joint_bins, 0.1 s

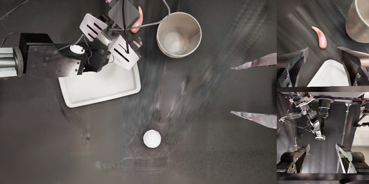R joints 1 -53 69 -1 -13 -2, 6 -167 282, 0 100 -4, -100 0 -5, 68. L joints 10 15 26 47 28 -78, 160 23 54, 43 -39 -81, -67 -74 0, 57. Camera -2 0 719, 2 0 -100, 0 -100 0

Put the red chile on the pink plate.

128 128 128 128 128 128 255 128 131 126 130 130 125 194
